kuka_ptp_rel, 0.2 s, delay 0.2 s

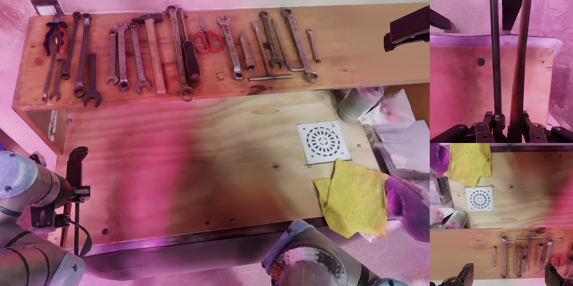R joints 44 -126 111 -94 -69 -40, 375 -372 583, 48 1 -87, 2 100 3, 88. L joints 58 -80 156 -173 -85 -31, 343 278 123, 17 0 -99, 0 100 0, 39. Camera 71 1 902, 45 -13 -88, -14 -99 7

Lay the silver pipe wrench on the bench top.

L: PTP_REL {A1 0.72, A2 5.22, A3 -1.95, A4 -3.32, A5 -0.10, A6 0.71}
L: GRIP(0.4)
